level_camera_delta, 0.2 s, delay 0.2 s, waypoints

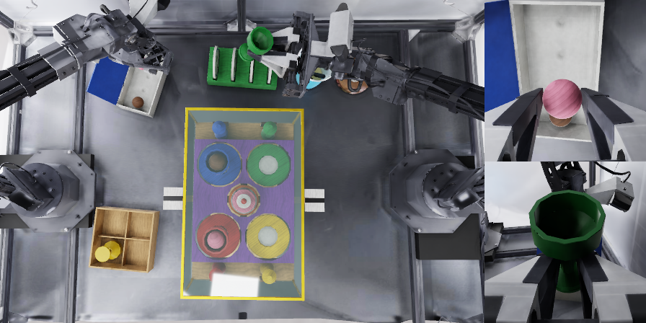R 18 599 265, -99 -6 12, 12 2 99, 11. L -240 756 302, -14 99 10, 95 16 -28, 28. Camera 865, -1 100 9, 100 1 0

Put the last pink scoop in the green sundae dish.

R484581496494507453489 L550439478557536462489
